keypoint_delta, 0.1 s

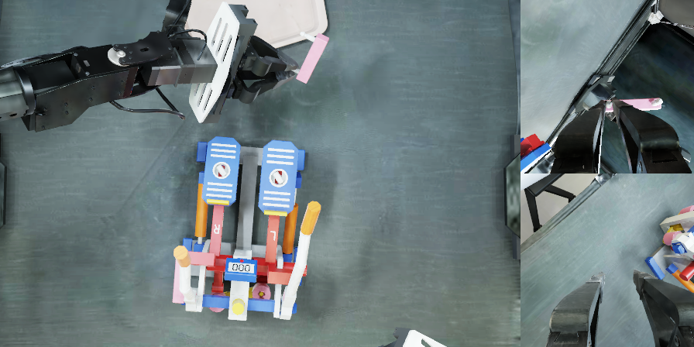R 166 729 -217, -51 85 -14, -70 -31 64, 27. L 46 713 154, 85 50 15, 31 -72 62, 5. Camera 871, 2 100 3, 100 -2 0

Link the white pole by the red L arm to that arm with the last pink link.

R496477514493505527490491530 L506494483508494470511485475
